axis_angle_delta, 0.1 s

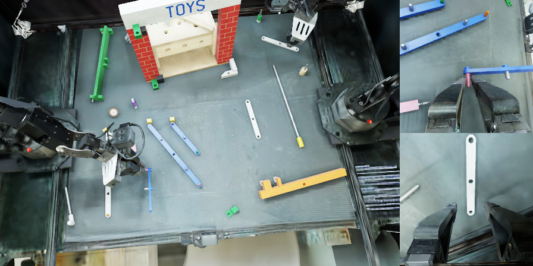R 271 -328 43, 8 15 -99, 89 -46 0, 39. L -123 172 48, -21 -68 -70, -94 -7 35, 6. Camera -290 14 818, 32 -2 -95, -8 -100 -1

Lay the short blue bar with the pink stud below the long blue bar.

right position: 0.0 0.0 0.0; rotation: -0.34 0.64 -0.69 0.1; gripper: 3.9
left position: 0.5 -0.7 1.0; rotation: 0.78 0.54 0.31 10.9; gripper: 0.0
